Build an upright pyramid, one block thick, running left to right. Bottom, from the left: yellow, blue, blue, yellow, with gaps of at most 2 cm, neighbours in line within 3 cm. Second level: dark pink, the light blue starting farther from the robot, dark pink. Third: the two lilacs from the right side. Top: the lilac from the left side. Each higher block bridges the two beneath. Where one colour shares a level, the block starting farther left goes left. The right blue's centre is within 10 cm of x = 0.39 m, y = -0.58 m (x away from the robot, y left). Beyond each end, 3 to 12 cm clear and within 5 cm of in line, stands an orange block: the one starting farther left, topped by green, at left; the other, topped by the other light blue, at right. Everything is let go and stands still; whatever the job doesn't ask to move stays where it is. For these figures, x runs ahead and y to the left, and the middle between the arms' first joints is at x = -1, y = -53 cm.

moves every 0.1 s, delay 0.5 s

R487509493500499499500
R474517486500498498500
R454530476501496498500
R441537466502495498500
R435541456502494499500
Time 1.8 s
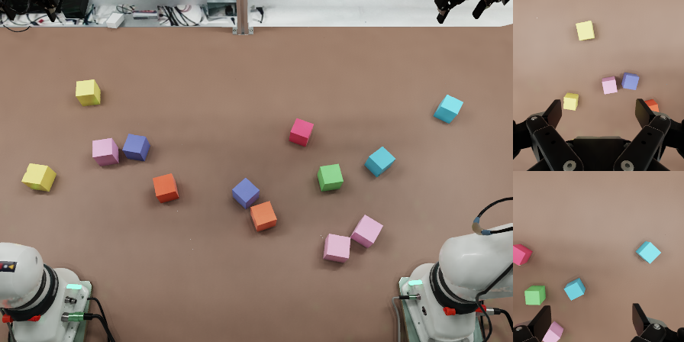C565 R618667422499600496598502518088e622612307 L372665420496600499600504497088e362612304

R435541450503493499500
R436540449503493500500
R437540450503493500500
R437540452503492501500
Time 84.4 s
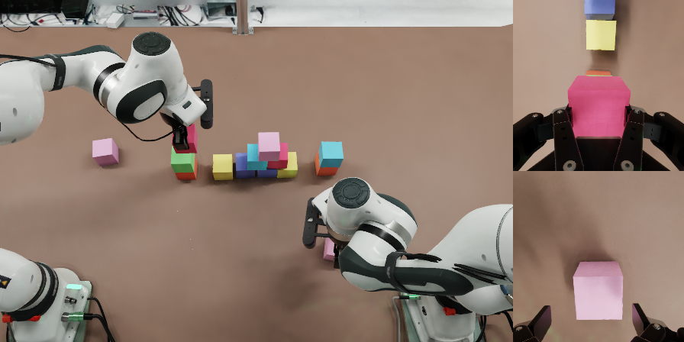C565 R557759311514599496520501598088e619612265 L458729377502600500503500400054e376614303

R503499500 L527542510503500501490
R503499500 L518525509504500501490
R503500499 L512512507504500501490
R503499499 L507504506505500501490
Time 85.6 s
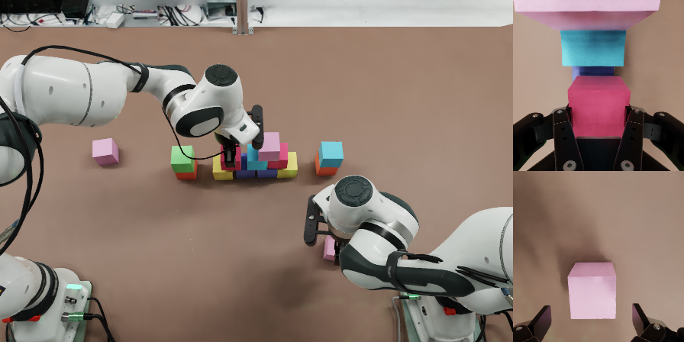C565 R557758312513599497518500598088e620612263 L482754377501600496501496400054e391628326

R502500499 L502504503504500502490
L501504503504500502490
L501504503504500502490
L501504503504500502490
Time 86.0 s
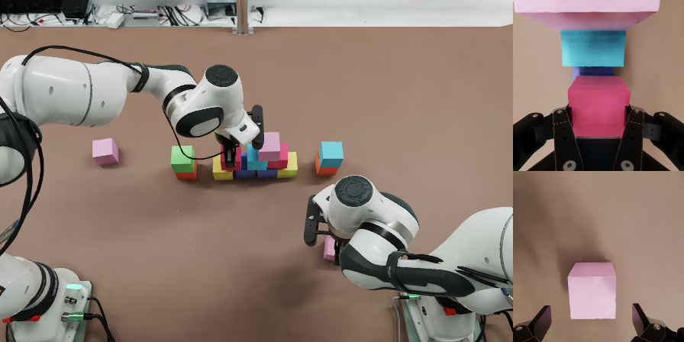C565 R557758313513599498518500598088e620612263 L482754377501600496502496400054e391628326

L501504503504500502490
R499512500 L504505503504500502490
R497525500 L506505502504499501490
R496534500 L508508502
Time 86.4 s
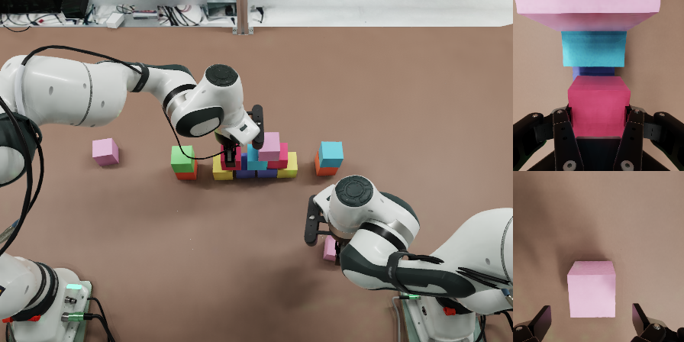C565 R558758312514599498518500598088e620612262 L482754377501600496502496400054e391628326

R494542499 L507512503
R493539496497502500500 L506514504
R490535492495503500500 L505515504
R488526490495503501460 L505513503501500500534
R487519490495503501460 L505511503501500500534
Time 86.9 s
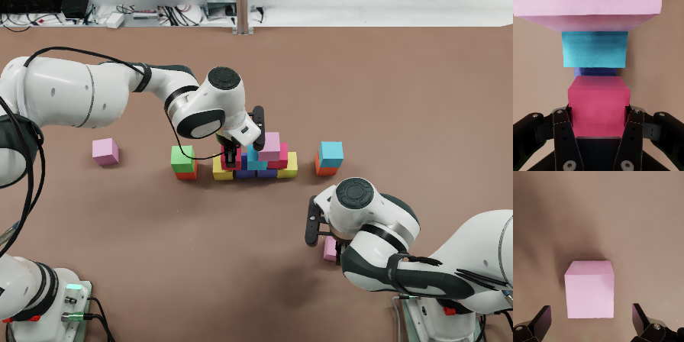C565 R558760314513599500517497598088e618612264 L482754377500600499502499400054e392628326

R485513491496502502460 L505507503501500499534
R485509492497502502460 L504504503501500499526
R481492498498502502460 L495484504501500499512
R477475503498502502460 L486465504
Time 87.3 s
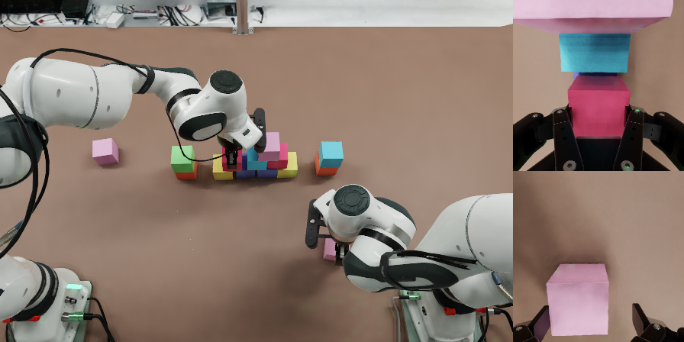C565 R560768315515599501517497598087e611611272 L482757378499600499502499400054e393630327

R465456515498501502460 L462452506501499500500
R455439528499498502490 L439443505
R445434539501497502490 L417453503500498500500
R440436544501496501490 L402467500500497500500
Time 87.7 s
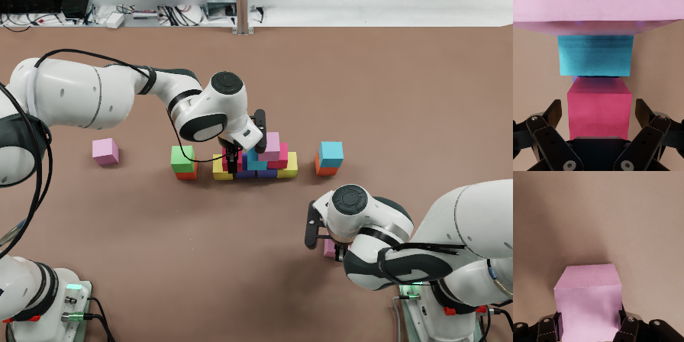C565 R559769314515599498518499598055e610611275 L483757379500600499502499400088e392629326

R438444550500496500490 L394484496500496500500
R437452554499496500490 L395494495500496500500
R435459557497496500490 L398500497500495499500
R430466556495497500490 L400502498501495498500
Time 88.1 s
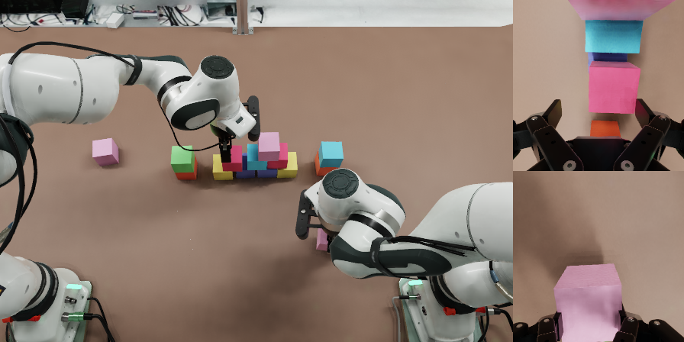C565 R547753321514599498517500599055e612611272 L470743384500600500504500400088e385622320

R427470556494497500490 L402502499501495498500
R424472557494498500490 L403501500502495498500
R422473559494499500490 L405502500502495498500
R422473561495500501490 L406503500502496498500
